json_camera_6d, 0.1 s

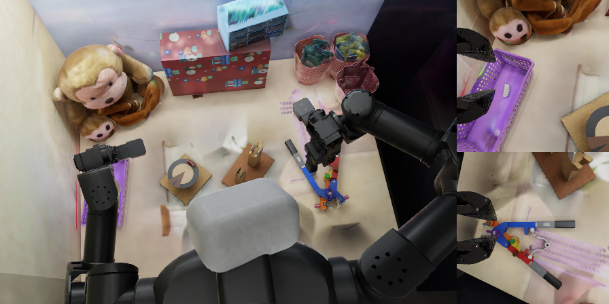R 275 45 1148, 16 39 91, 89 -45 4, 26. L -383 38 1202, -17 9 98, 30 95 -4, 46. Camera 1266, -2 -35 -93
{"right": {"position": [0.275, 0.045, 1.148], "rotation": [-0.425, -0.804, 0.416, 0.891, -0.453, 0.035], "gripper": 0.026}, "left": {"position": [-0.383, 0.038, 1.202], "rotation": [0.940, -0.286, 0.187, 0.298, 0.954, -0.040], "gripper": 0.046}}

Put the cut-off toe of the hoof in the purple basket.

{"done": true}
